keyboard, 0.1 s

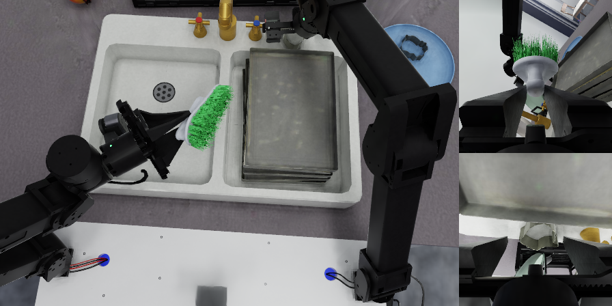R 154 723 517, -3 89 45, -100 1 -7, 84. L -67 600 253, 87 -4 49, 26 89 -38, 23. Camera 816, 1 95 31, 100 -1 0

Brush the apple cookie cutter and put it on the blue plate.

R> f3 x1 L> x23
